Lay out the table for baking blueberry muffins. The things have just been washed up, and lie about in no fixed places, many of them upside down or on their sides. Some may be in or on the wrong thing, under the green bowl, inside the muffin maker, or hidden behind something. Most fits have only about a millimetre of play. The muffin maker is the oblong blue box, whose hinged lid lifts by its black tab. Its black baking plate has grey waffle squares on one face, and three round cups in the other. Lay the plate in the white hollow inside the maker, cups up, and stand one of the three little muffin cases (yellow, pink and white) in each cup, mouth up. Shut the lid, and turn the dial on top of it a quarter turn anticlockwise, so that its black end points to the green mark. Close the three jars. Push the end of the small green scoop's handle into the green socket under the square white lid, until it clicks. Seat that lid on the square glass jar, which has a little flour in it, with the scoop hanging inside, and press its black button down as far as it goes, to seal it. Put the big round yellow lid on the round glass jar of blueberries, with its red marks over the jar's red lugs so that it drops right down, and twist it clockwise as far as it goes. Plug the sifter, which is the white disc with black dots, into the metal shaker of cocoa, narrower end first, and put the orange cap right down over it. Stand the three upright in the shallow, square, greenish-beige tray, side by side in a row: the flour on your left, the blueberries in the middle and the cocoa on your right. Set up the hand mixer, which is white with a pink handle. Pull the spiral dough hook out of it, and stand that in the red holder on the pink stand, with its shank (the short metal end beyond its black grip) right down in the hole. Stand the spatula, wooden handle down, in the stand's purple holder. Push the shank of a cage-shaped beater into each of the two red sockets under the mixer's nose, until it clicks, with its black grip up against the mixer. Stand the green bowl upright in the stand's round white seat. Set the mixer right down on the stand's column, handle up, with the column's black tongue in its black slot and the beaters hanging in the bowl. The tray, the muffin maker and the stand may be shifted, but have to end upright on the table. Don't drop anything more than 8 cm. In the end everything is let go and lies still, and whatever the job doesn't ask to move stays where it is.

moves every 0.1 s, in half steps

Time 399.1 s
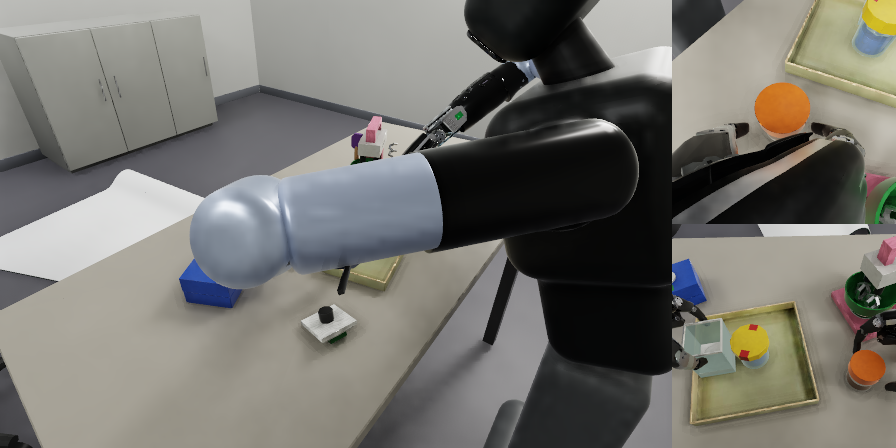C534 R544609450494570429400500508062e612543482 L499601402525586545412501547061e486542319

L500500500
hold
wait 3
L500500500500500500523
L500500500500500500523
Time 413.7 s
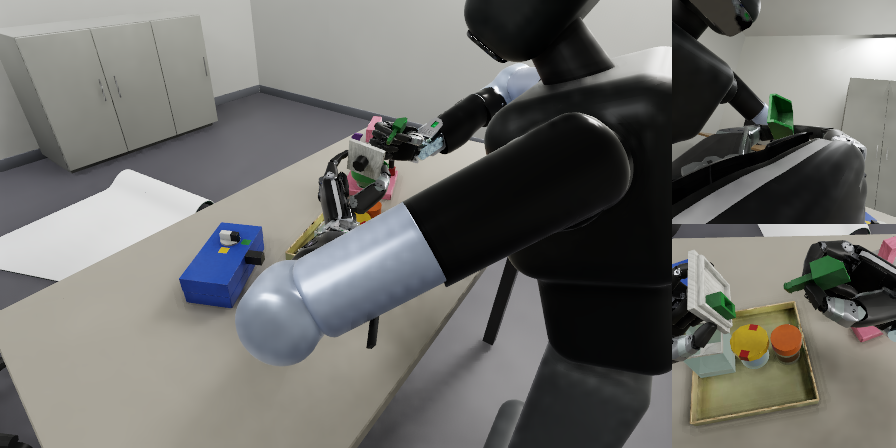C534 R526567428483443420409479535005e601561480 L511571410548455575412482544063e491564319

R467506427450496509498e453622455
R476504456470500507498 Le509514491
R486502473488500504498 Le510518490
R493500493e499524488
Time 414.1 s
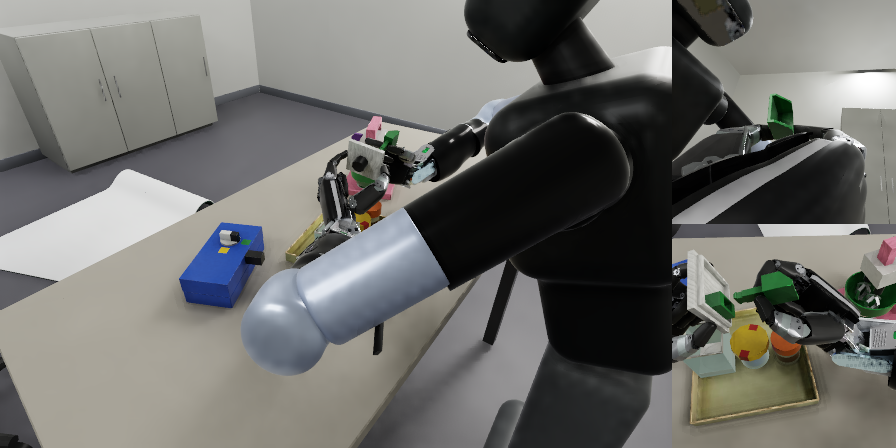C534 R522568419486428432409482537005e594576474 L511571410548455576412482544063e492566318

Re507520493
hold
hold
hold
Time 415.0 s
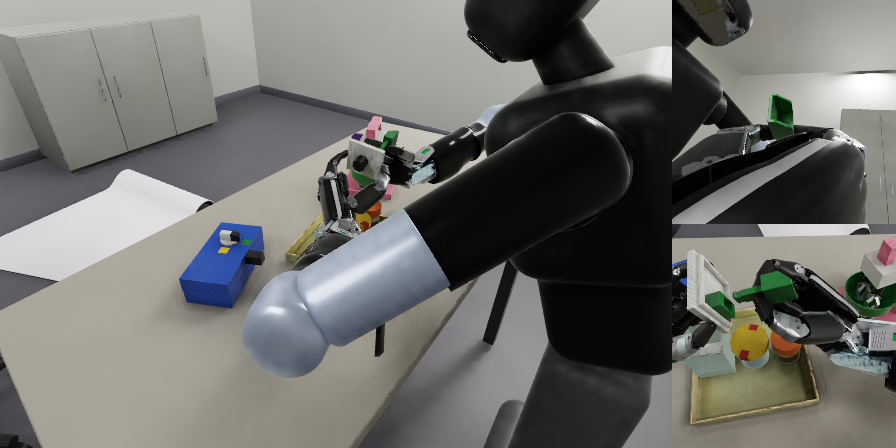C534 R522568419486428432409482538005e595578473 L511571410548455575412481544063e492566318

R499502496504498499498
R498502494
R498502494503498500498e506524488
R497502492e508528487
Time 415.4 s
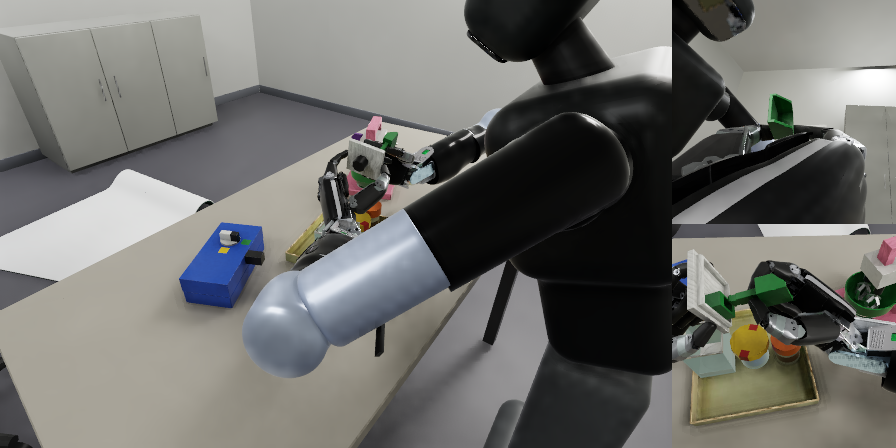C534 R521568418487430430409481536005e595580472 L511571410548455575412481544063e492566318

R496502498500500500498
R496502495
R496502495
R495502494e502518489
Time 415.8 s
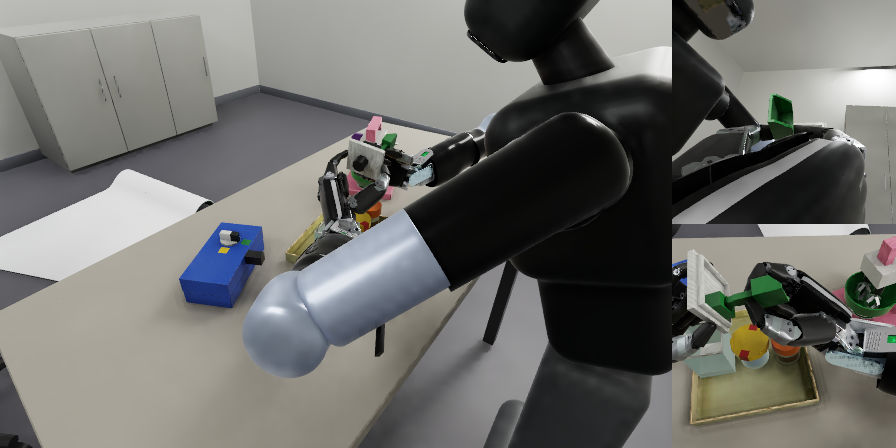C534 R521568417488430430408481535005e595582471 L511571410548455575412481544063e492566318

R494502492e503522488
R498502497
R500500500
R500500500
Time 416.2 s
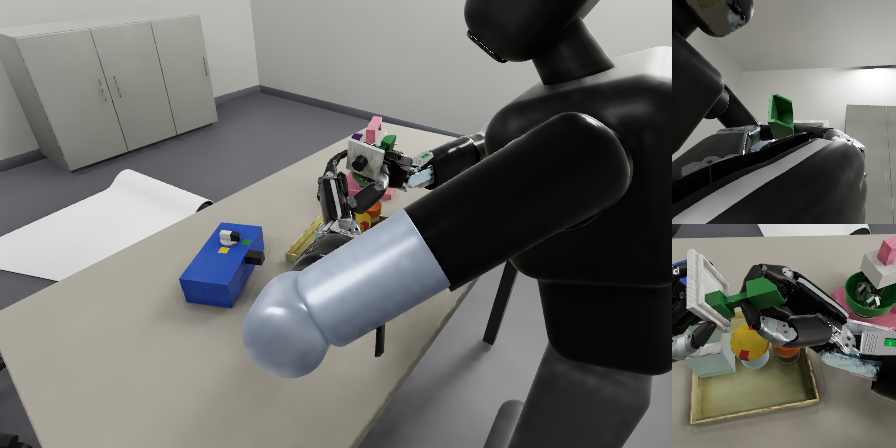C534 R520569416487430430408481535005e595584469 L511571410547455576412482544063e492566318

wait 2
R499500498
R498500497
R496500495
R495502494
R494502492e499516488
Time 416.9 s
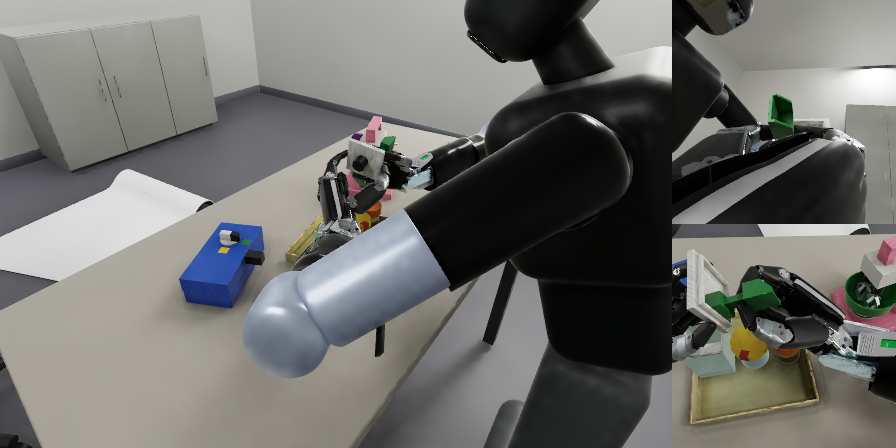C534 R520569415487430430408481535005e595585469 L511571410548455575412482544063e492566318

R494502492e499516488
R500500500
R500500500
hold
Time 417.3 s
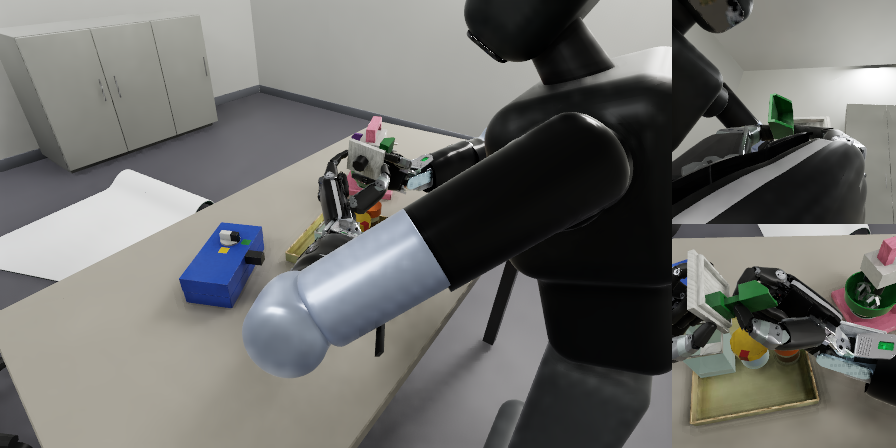C534 R520569414487430430408481535005e595587468 L511571410548455575412482544063e492566318

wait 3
R500500500500500500524
R500500500500500500524
R500500500500500500514
R500500500500500500505
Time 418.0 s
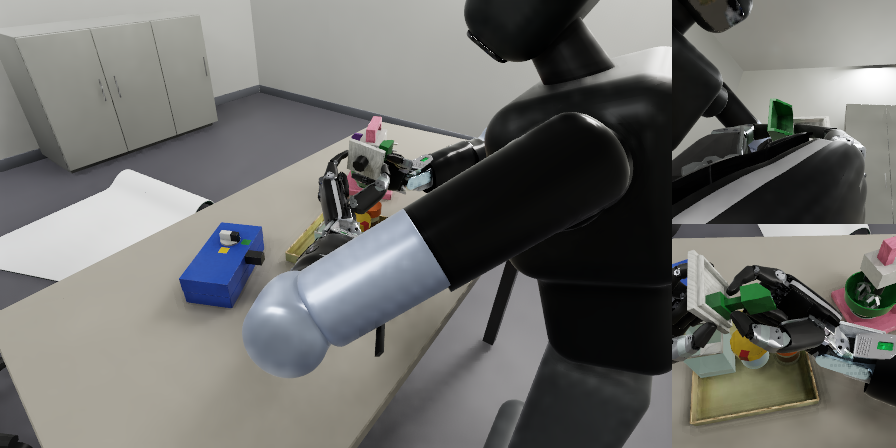C534 R520569414487430430408481536019e595587468 L511571410548455575412481545063e492566318

hold
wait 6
R500492500 L496500498497504510490
R500482500 L495502496492508520490
R501464502 L492506496486516542490
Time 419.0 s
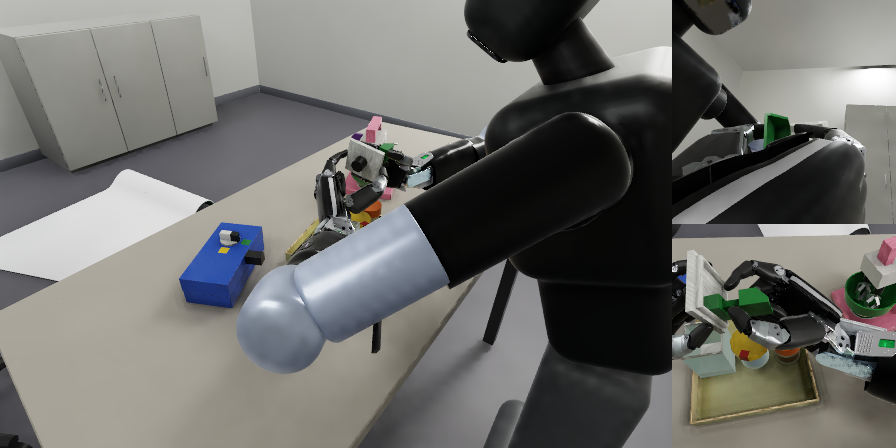C534 R519567414487430430408481536020e595585469 L510571409556464574417473550063e491563317

R501452502 L488508494480524558490
R512456523515504504500 L483506493478526565490
R524464547529510506500 L484506492477526568490e489452495
R540480580550518511500 L483506493477526568490e492458499
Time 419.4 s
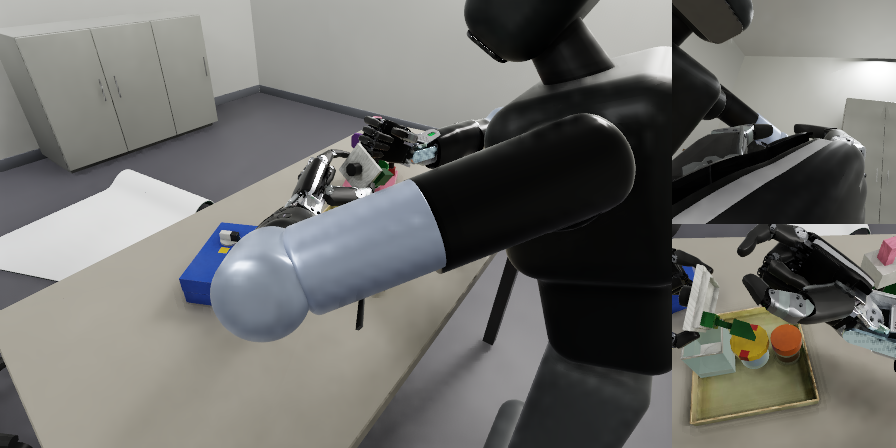C534 R523559421485441421411472537020e601577474 L508573407577509563449450570063e488552317

R551492601567520514500 L483504493477528568490
R555498614571524513500 L484504494479528570490
R556498615572526515500e598420516 L484506494479528570490
R556500615572526515500e590426502 L484506492477528568490
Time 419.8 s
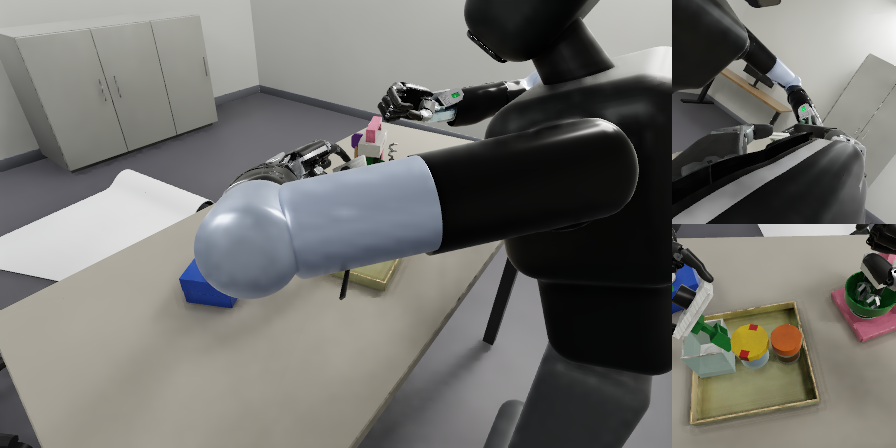C534 R534558445474486404422445529020e620559480 L504575405571558540493449586063e486542319

R554500616571526513500 L484504492477526568490
R554500616571526513500 L485504493479526570490
R556502615571526513500 L488506494477528568490
R549512603563524512500 L489510495480526561490
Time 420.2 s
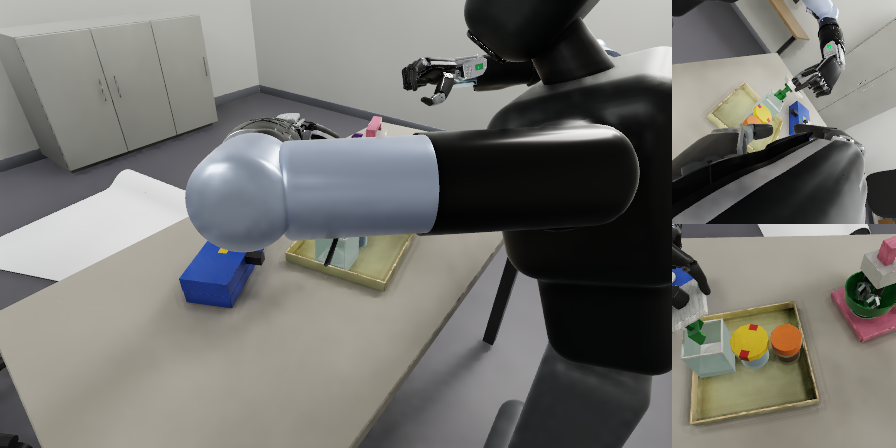C534 R545558468456530415433426508020e633545478 L501577404538591516532471590063e485535323

R541520588553520509500 L492516496484524553490
R527526555531512505500 L496532498489514533490
R514526527514506502500 L500544500493506515490
R506518508 L499552498496504505490e496532508
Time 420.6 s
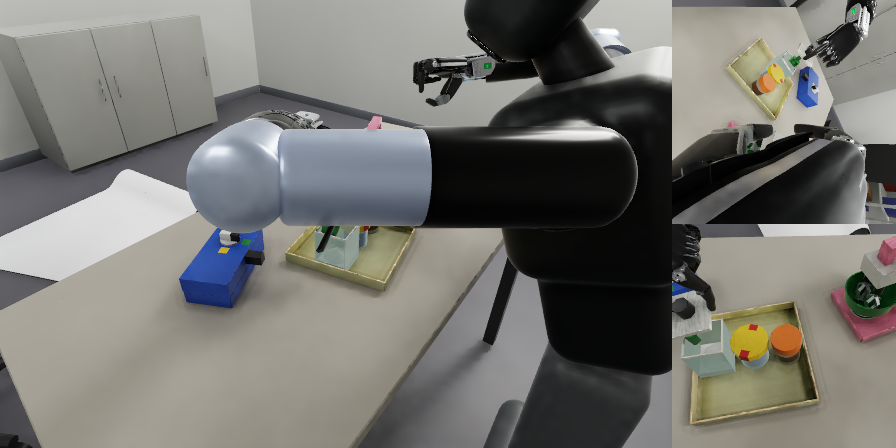C534 R550563478449545427436423498020e637541476 L500584403518598507546485588063e484535327

R502508503 L499554498e499536506
L502542499
L500528500
L500514500
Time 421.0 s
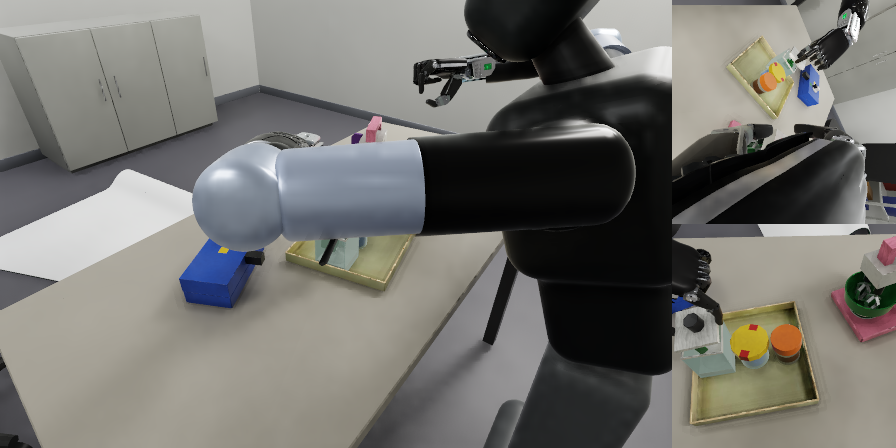C534 R550563478449545427436423497020e637541476 L500591403518598507546486587063e484540328

Re503510500 L500506500
Re503510500
hold
hold
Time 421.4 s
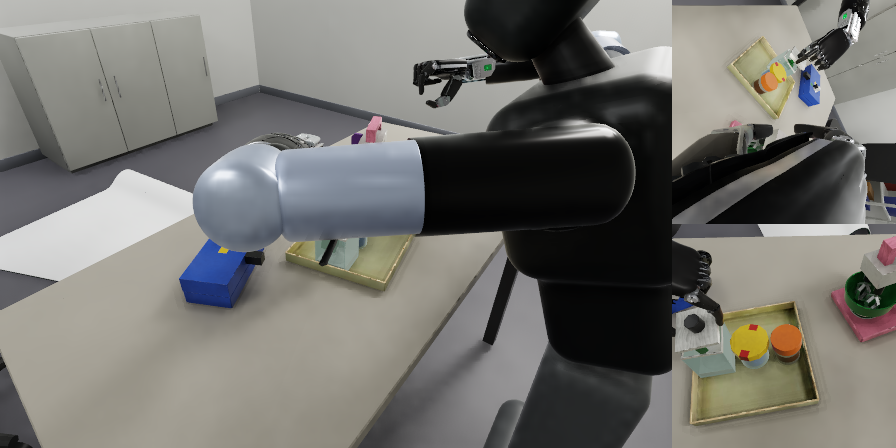C534 R550564478449545427436423498020e637542476 L500591403518598506546486588063e484540328

hold
hold
hold
hold
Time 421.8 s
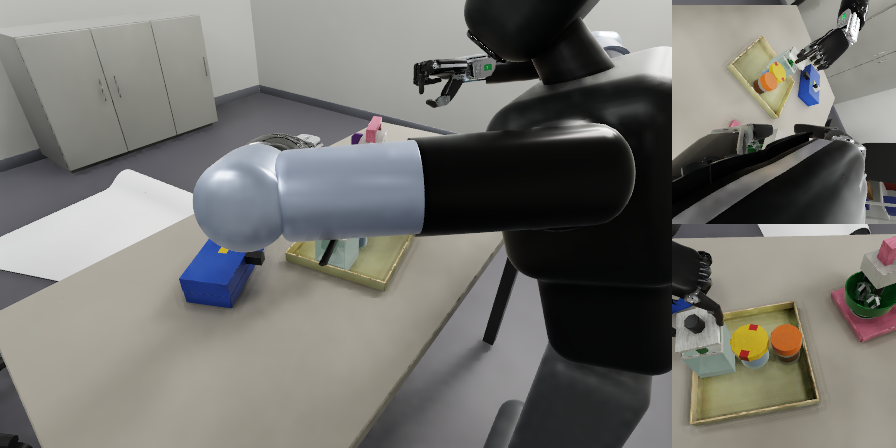C534 R550564479449545427436423498020e637542476 L500591403518598506546486588063e484540328

L500502500
L500506500
L502508499
L502506499
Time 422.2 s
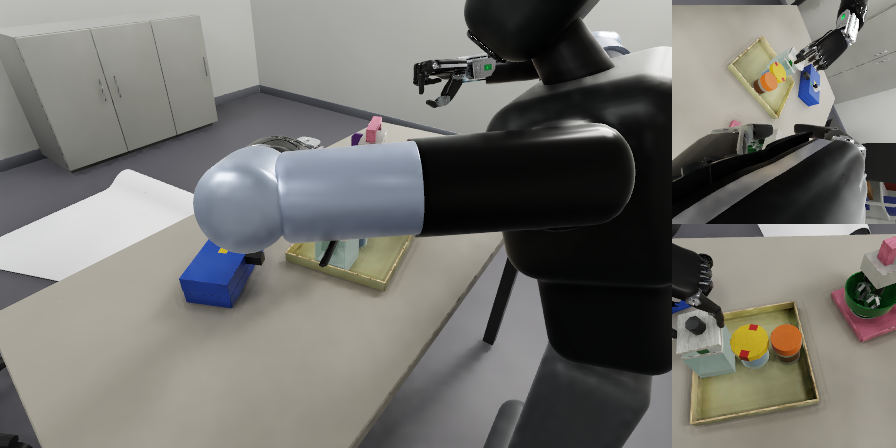C534 R550564479449545427436423498020e637542476 L500592403518598506546486588063e484540328

L502506499
L502506499
L500506497
L501504494
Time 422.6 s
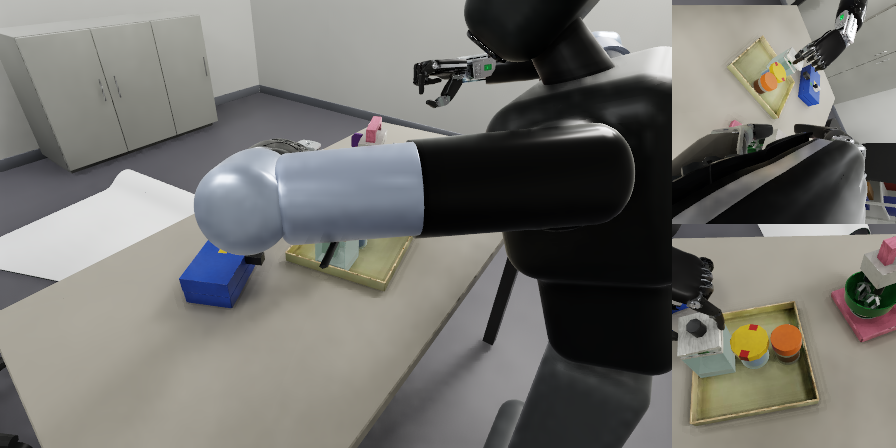C534 R550564479449545427436423498020e637542476 L500593403518598506546486588063e484541328

L502504496
L502502496497498500490
L503502493
L502504496490500497490
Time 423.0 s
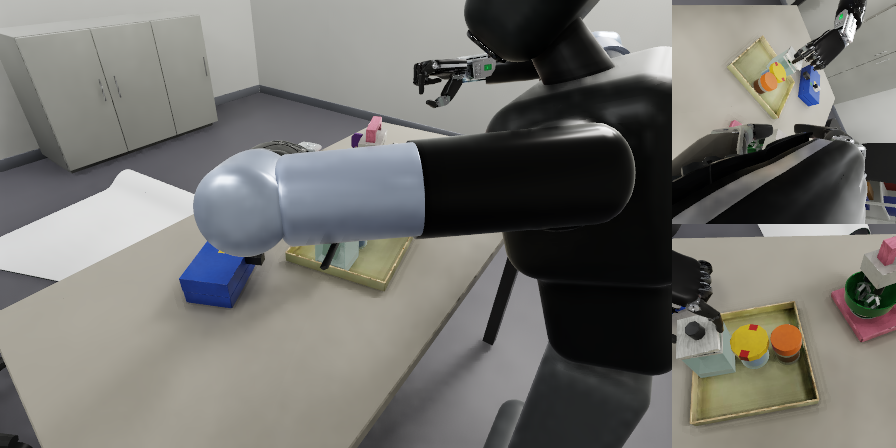C534 R550564479449545427436423498020e637542476 L500594402519598504545487588063e484541328

L502506499485502496490
L501502502490502497490
L498502501490500497490
L498504501488500497490
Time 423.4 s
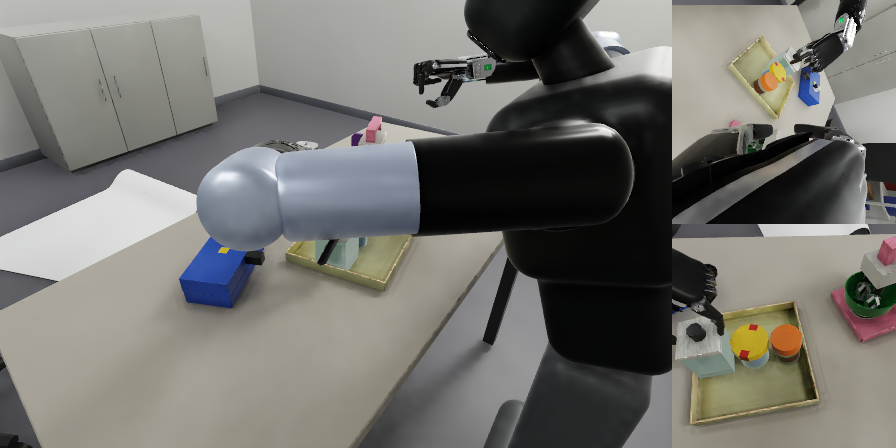C534 R550564479449545427436423498020e637542476 L500595402522598496545494589063e484541330

L500504503488500497490
L500506503490502497490
L500506503493502497490
L498506501494500499490
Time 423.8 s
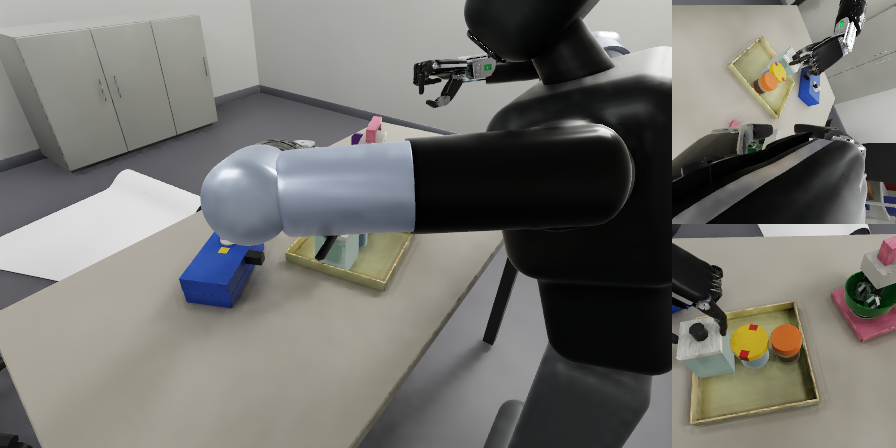C534 R550564479449545427436423498020e637542476 L500596403524597490545498589063e484542333

L500500500500500500490
L500500500
hold
hold
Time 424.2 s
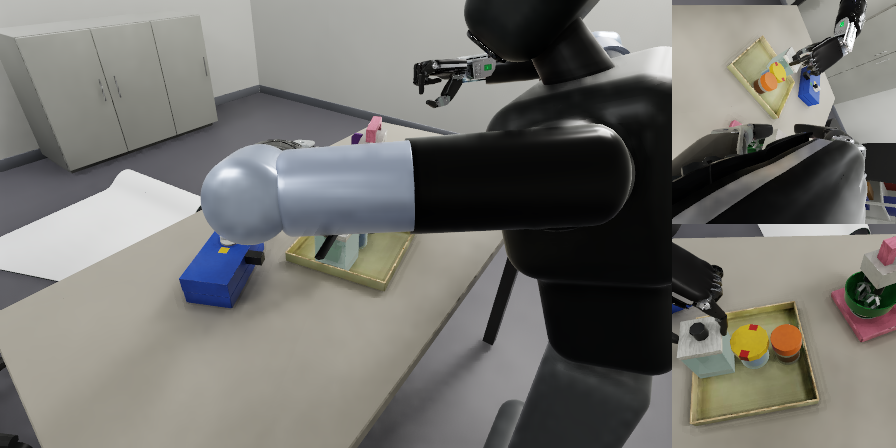C534 R550564479449545427436423498020e637542476 L500596403524597491545497589063e484542333

hold
L500500500497500500523
L500500500497500500523
L500500500500500500519
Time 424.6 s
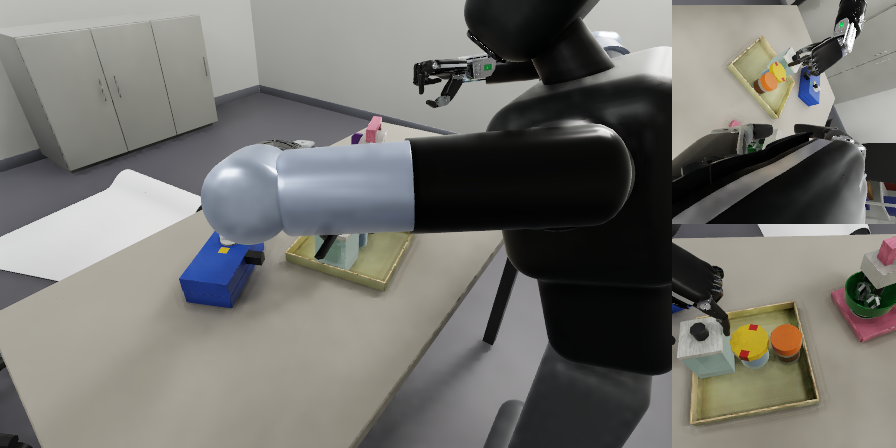C534 R550564479449545427436423498020e637542476 L500596403524597490545498589076e484542333

L500498500500500500505
hold
hold
hold
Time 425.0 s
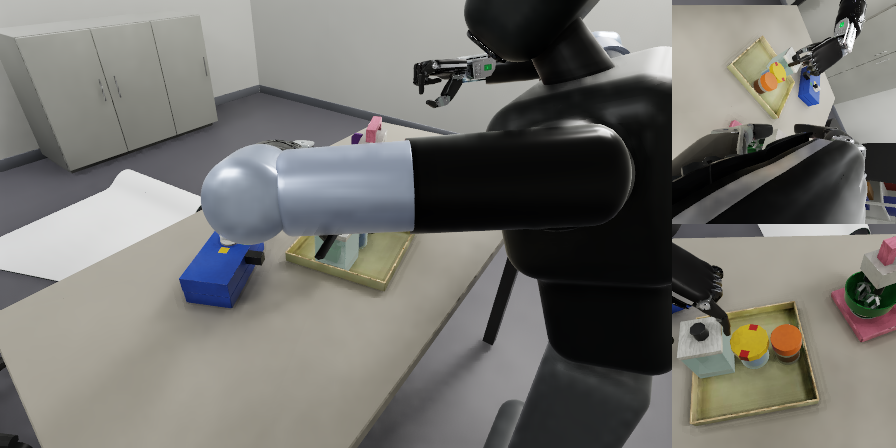C534 R550564479449545427436423498020e637542476 L500596403524597490545498589077e484542333

L498492501
L497484502
L492470503
L488458504
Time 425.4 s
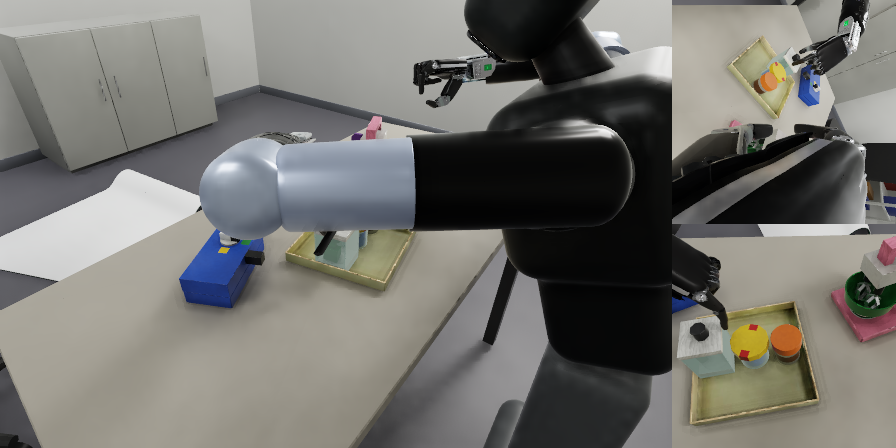C534 R550564479449545427436423497020e637542476 L499592403524596489545498589077e484540333

L494460505504494509500
L498470504506488518500
L509492499508484529460
L513512498511478536460e502476489
